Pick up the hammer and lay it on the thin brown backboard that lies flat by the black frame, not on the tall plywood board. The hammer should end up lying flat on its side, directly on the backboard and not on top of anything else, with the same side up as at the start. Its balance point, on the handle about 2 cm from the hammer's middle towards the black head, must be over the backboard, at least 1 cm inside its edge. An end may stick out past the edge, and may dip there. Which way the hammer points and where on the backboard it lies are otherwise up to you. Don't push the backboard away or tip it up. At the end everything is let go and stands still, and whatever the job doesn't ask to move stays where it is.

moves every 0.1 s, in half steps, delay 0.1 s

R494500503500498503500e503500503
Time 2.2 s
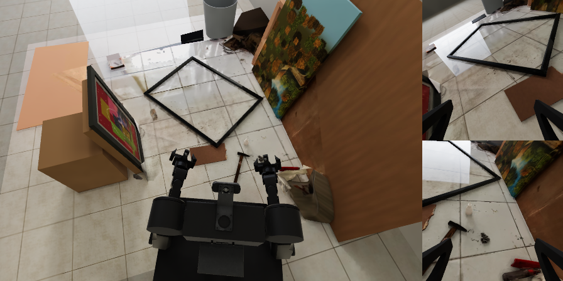C560 R576801394508539592596471504099e587793274 L457800403505538592593532482099e429793286

R480506506500496508500e511498508
R459508516503492517500e520494519
R444516524502486521500e535490533
R442522525500486523500e546484544
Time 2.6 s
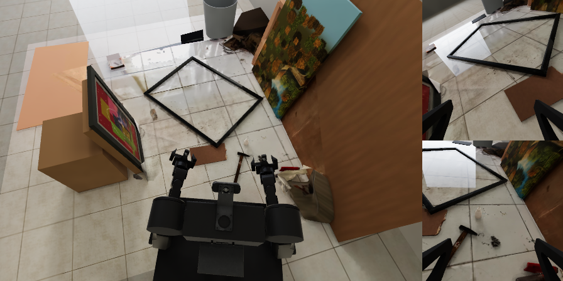C560 R569802395500538593598482507099e589793276 L457800403505538592593532482099e429793286

R441536521496488524500e552480550
R442554511489488523500e552476553
R452568504483490520500e551474554
R472580495479496516500e552470553
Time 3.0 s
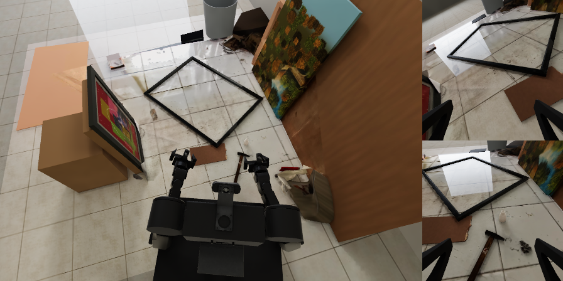C560 R557808399485538591599504514099e598789286 L457800403505538592593532482099e429793286

R490588487475500512500e549468550
R504592479475502506500e543468544
R518588476477506500500e538470539
R526578475479506496500e532474533
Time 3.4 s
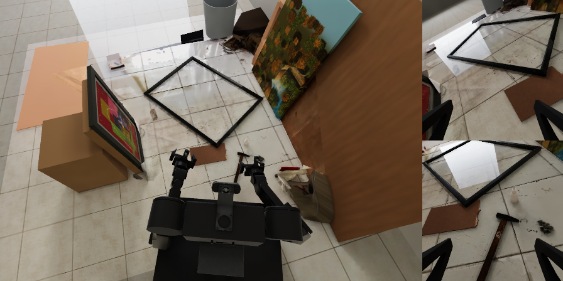C560 R553824396482550585598518511099e606784295 L457800403505538592593532482099e429793286

R528560480483504495500e524478524
R525536488489504495500e517486514
R518516495496502496500e510492507
R508504500
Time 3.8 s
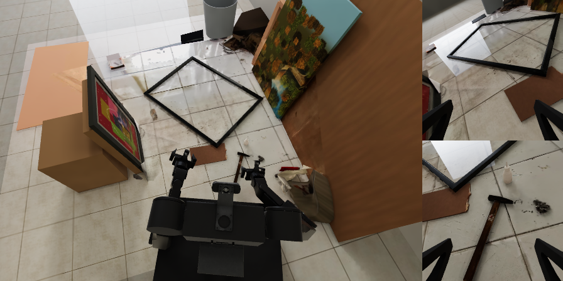C560 R556834392485558580598518506099e609781299 L457800403505538592593532482099e429793286

R510502501
R510502501
R510502501
R510502501
R510502501
R506502500
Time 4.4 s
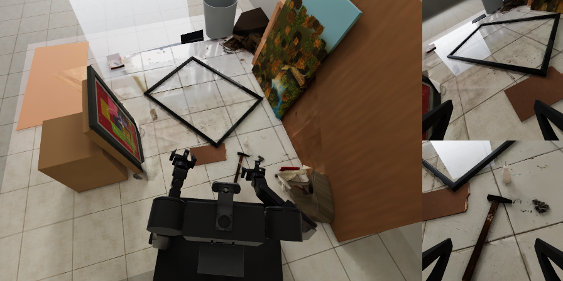C560 R557834392485559580598517505099e610780299 L457800403505538592593532482099e429793286

hold
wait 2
R496504501499500501500e499500504
R486510503496502504500e493502513
R472518503495506509500e485504527
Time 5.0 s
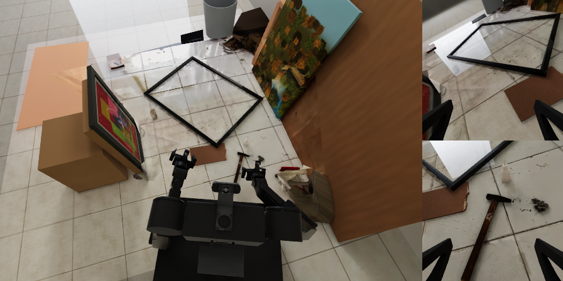C560 R557835392485560579598518505099e610780300 L457800403505538592593532482099e429793286

R453526505492508511500e475506540
R434536505488506513500e466508553
R418542504485508516500e456508563
R418546502483510512500e450506569
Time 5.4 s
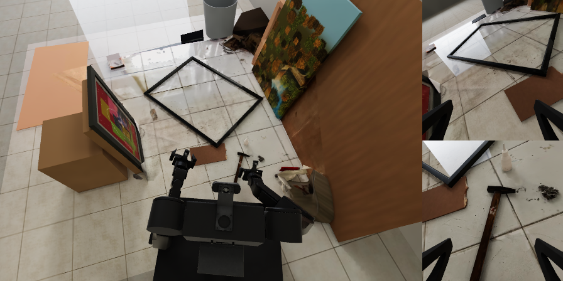C560 R552841392487565575597525495099e607780308 L457800403505538592593532482099e429793286

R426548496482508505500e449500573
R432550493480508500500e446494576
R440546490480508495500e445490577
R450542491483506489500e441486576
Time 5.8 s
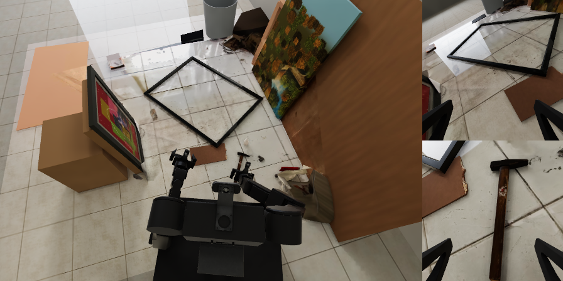C560 R541853390493577564595525480099e597778323 L457800403505538592593532482099e429793286

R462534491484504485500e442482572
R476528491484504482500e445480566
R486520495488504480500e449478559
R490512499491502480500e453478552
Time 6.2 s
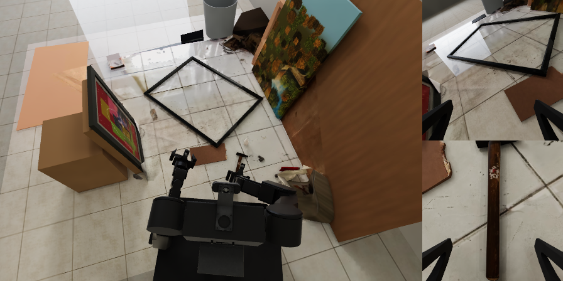C560 R539859387505583555595513473099e590775335 L457800403505538592593532482099e429793286

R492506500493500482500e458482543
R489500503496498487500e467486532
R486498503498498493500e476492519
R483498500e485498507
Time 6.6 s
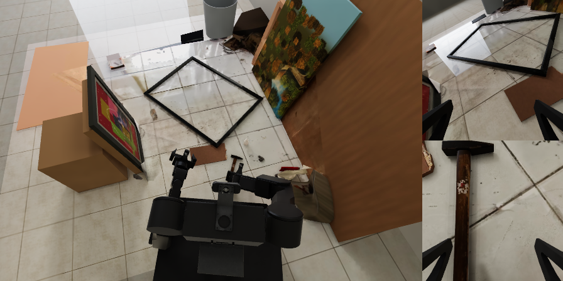C560 R541861387516585550596500471099e584771342 L457800403505538592593532482099e429793286

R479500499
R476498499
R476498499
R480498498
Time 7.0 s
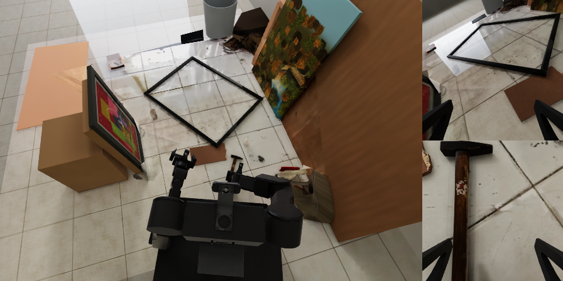C560 R541861387517585550596499471099e583771343 L457800403505538592593532482099e429793286

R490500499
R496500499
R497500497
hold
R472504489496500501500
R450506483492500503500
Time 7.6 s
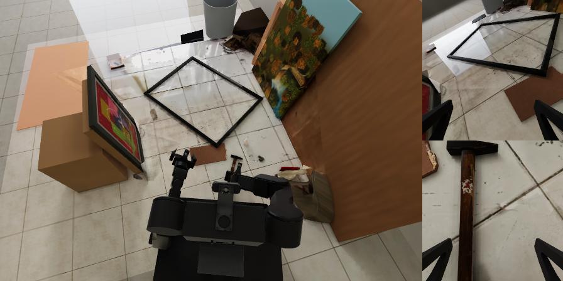C560 R539860387516585550596499471099e581771343 L457800403505538592593532482099e429793286

R440504481493500504500
R459512488496500504500
R484526490494504503500
R497530492493504499500
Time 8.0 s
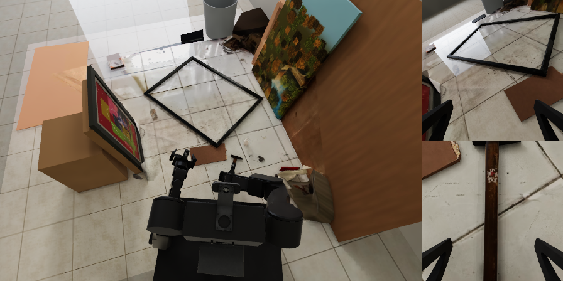C560 R529860386513586549596501473099e575772344 L457800403505538592593532482099e429793286

R491528486493504499500
R490520487e484514488
R495522485
R503524486
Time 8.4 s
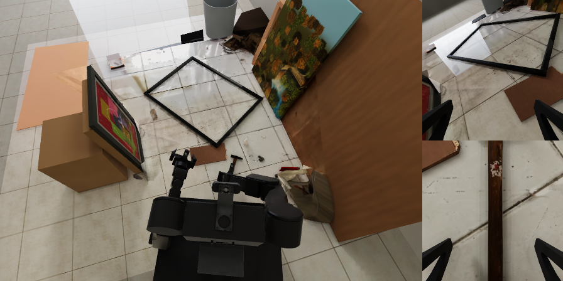C560 R527864386514587547596499472099e571773344 L457800403505538592593532482099e429793286

R504524490
R501520493
R498522490
R500518489
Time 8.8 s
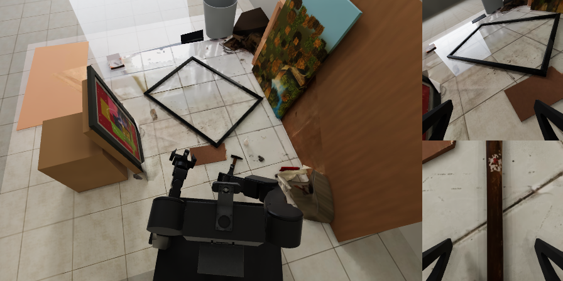C560 R527867386514588546596500471099e570774343 L457800403505538592593532482099e429793286

R501512490
R503508491
R503508491
R503508491
R503508491
R501506493
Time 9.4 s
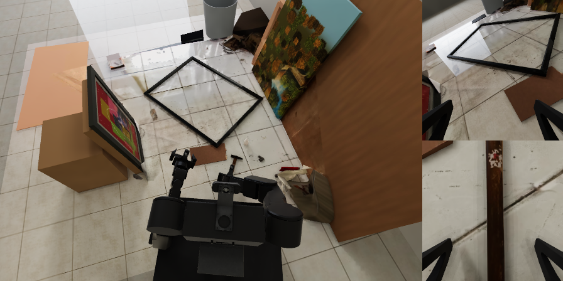C560 R527868385514588546596500471099e569775343 L457800403505538592593532482099e429793286

R501504496
hold
hold
R500500500500500500460
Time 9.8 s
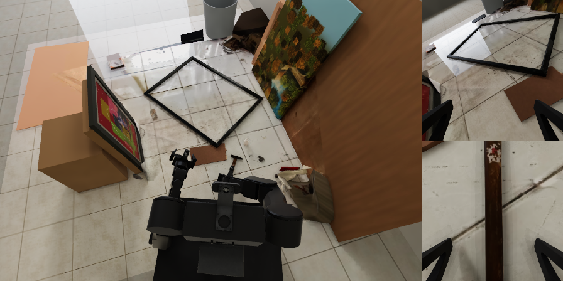C560 R527869384515588545596499471099e569775342 L457800403505538592593532482099e429793286

R500500500500500500460
R500500500500500500460
R500500500500500500460
R500500500500500500460
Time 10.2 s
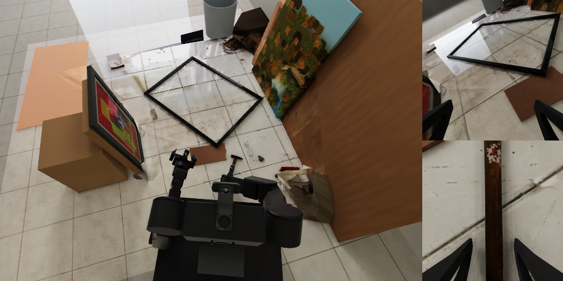C560 R527869384515588545596499471035e569775342 L457800403505538592593532482099e429793286

R500500500500500500466
R500500500500500500479
R500500500500500500479
R500500500500500500479
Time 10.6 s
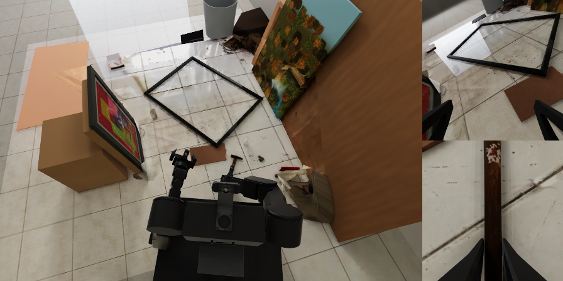C560 R527869384515588545596499471022e569775342 L457800403505538592593532482099e429793286

R496464499500496500490
R492428500
R465408511503482506490
R455408526504472507490
R470430537509478503490
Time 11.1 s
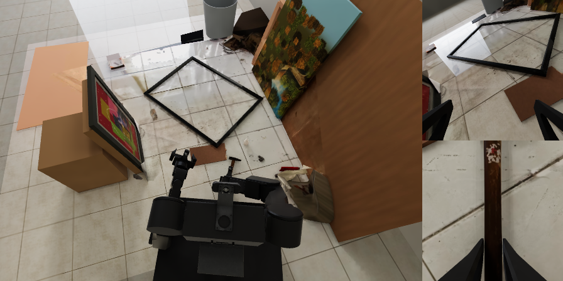C560 R523861379512590541597498477022e572774343 L457800403505538592593532482099e429793286

R492462528510492501490
R510490510
R514494508
R514494508
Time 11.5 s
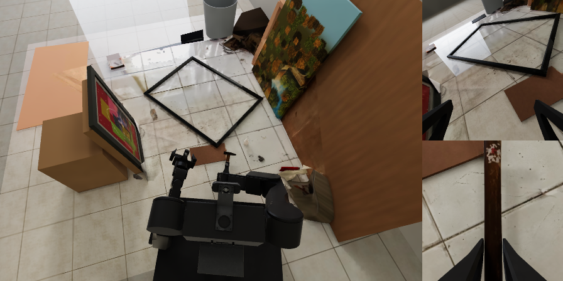C560 R519854383507589546599500483022e573770348 L457800403505538592593532482099e429793286

R514494508
R510496507
R503496503
hold
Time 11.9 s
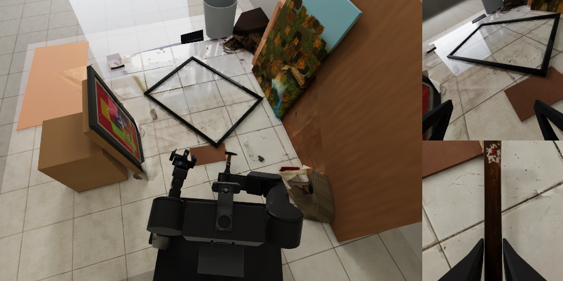C560 R521854383508589546599500483022e573769347 L457800403505538592593532482099e429793286

hold
hold
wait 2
R481498523500484500490
R458494543500470500490
